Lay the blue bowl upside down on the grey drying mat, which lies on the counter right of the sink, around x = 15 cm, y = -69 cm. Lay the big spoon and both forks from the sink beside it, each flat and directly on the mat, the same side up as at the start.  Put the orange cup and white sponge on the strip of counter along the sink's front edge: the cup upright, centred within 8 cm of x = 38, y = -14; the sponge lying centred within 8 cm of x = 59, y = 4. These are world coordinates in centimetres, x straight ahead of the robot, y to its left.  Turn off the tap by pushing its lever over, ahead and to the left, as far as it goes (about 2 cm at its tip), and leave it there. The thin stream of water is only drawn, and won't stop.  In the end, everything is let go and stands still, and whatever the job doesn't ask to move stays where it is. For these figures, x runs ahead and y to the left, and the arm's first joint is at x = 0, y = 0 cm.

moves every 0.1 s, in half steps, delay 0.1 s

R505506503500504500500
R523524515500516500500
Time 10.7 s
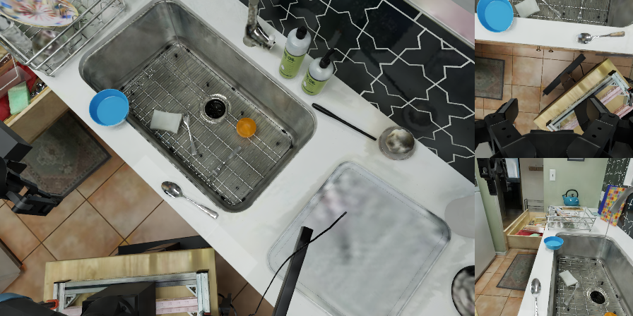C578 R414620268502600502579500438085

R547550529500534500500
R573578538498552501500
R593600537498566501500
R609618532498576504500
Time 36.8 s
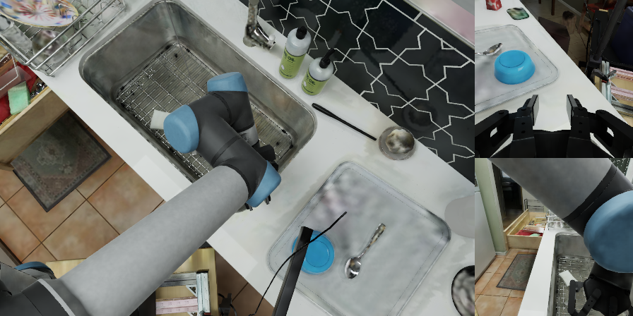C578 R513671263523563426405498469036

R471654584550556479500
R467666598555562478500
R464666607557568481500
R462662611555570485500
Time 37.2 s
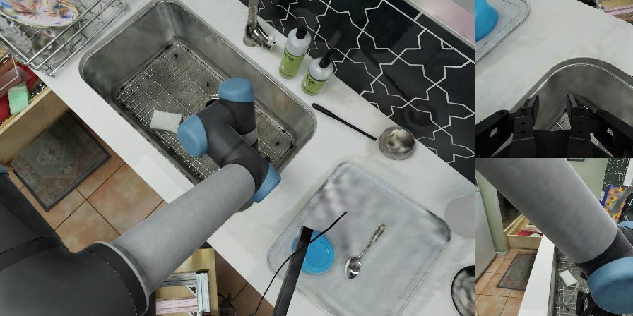C578 R508698279509583444402516507036

R460650611550568492500
R460632606547564497500
R462610596541558500500
R467588579534548503500
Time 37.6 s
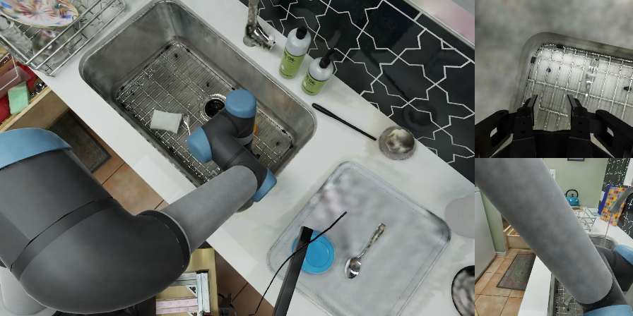C578 R501724299496596473415511552036

R473566559525536505500
R482542535515522506500
R491520515507510502500
R496510501
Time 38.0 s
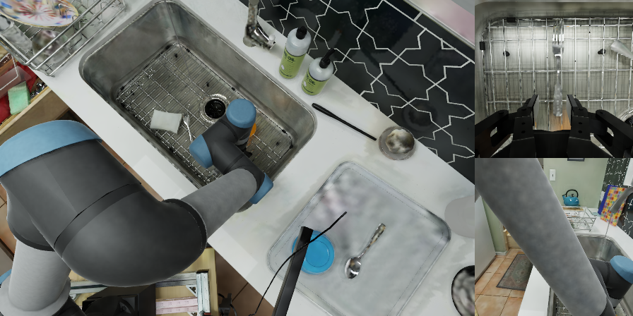C578 R497734310490599490428500570036

R497506497
R497506497
R497506497
R497506497
R497504497
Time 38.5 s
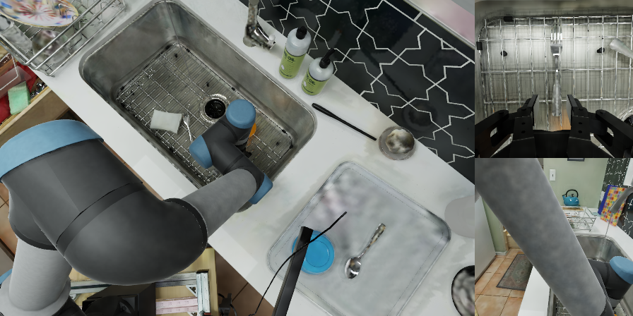C578 R497734310490599490429500570036

hold
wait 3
R494532499
R481592495
R474614493
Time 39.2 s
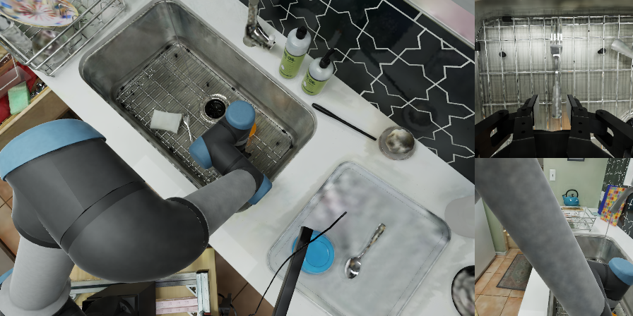C578 R496738310490599490429500570036

R481574495
R492522499
hold
hold
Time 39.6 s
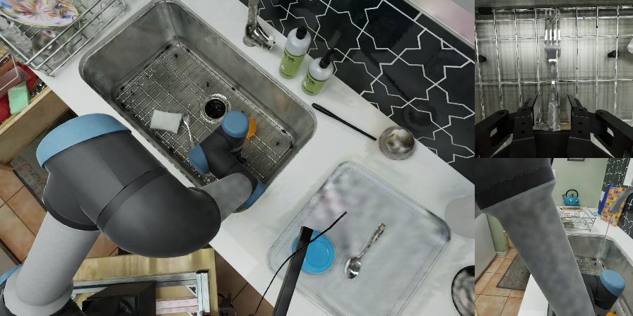C578 R493750309490599490429500570036

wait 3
R500502500
hold
R500504500
hold
R501504502
R501504502
R501504502
R500504500
R501504502
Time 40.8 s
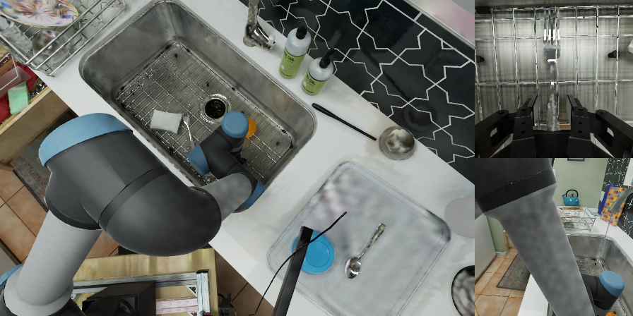C578 R493751309490599490429500570036

R501506502
R501506502
R500500500
hold
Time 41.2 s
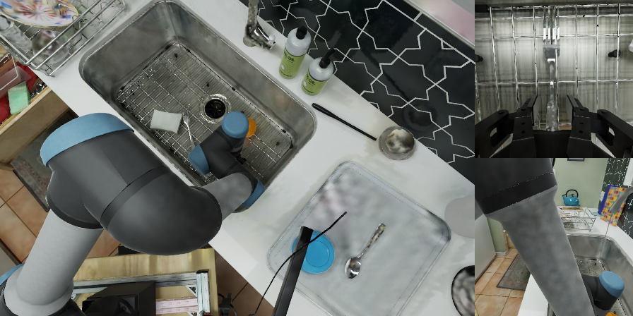C578 R493752309490599490429500570036

R500498500
R500498500
R500498500
R500494500
R500490500
R500492500500500500464
R500494500500500500464
R500496500500500500467
R502496499500500500481
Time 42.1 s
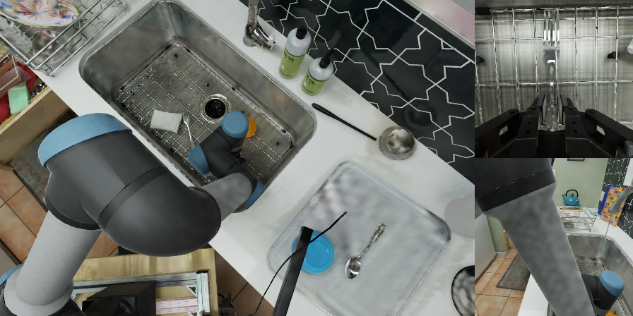C578 R493751309490599490429500570016

R502496499500500500487
R500496500502500499487
R503470503502500499487
R508444506
R510412510
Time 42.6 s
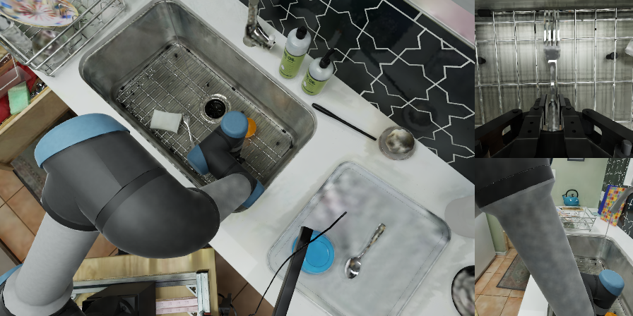C578 R493748309490599490429500570014

R512402511
R512384511
R515378511
R516376513
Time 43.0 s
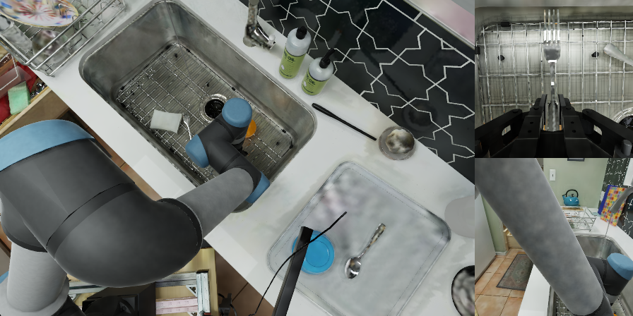C578 R495730311490599490429500570014

R516380513
R514378514
R517372514
R524372507
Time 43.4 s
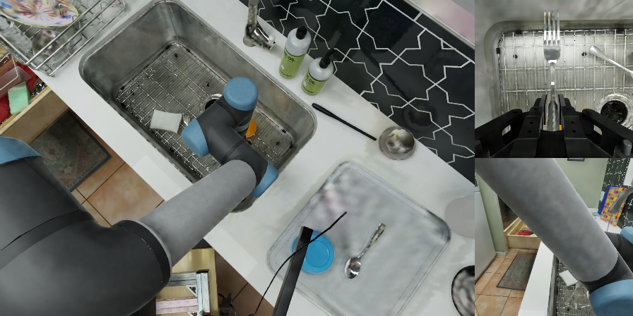C578 R497708313490599490429500570014

R528376500
R538386487
R545392479
R554394465
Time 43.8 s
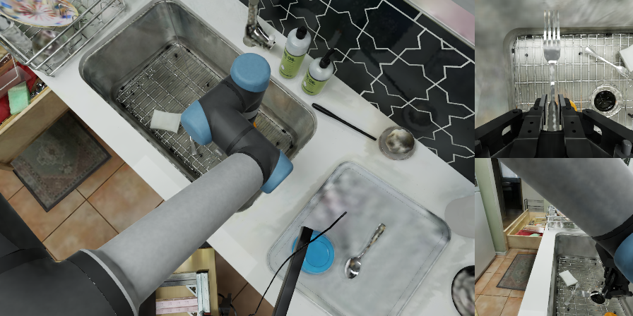C578 R502686312490599490429500570014

R559392459
R564390455
R564390455
R561394458
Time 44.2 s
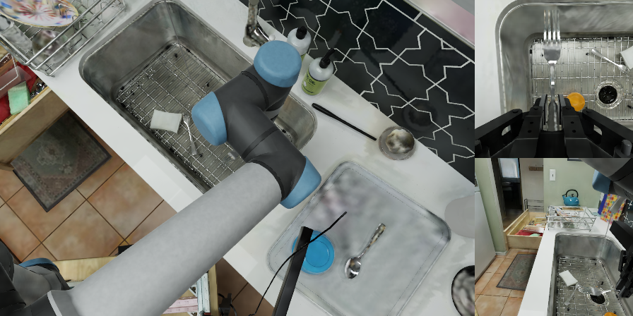C578 R512667305490599490429500570014

R558398457
R558398457499498498490
R561392455
R558398457
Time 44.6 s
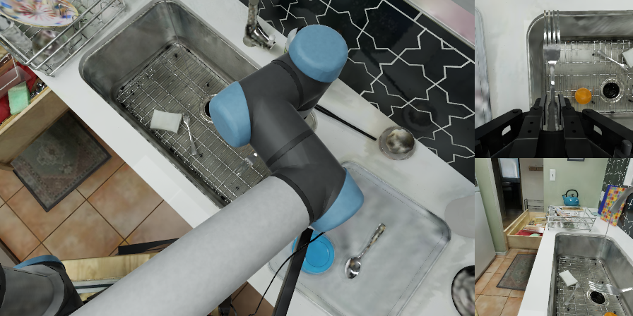C578 R522649297490599490428500570014

R555404460
R546418467
R541428471
R524458482
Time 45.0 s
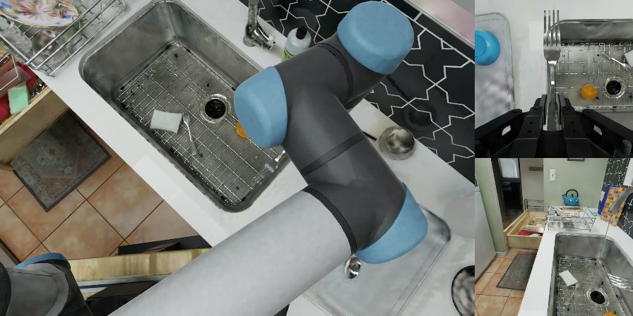C578 R531633290490599490428500570014

R512482490
R503498497
R503498497
R503498497
R503498497
hold
R541522484
R641588441
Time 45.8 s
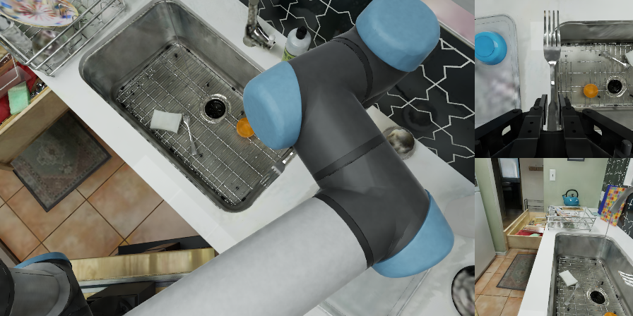C578 R534629288490599490428500570014

R757678365
R700646387
R710684334501498502490
R714720282
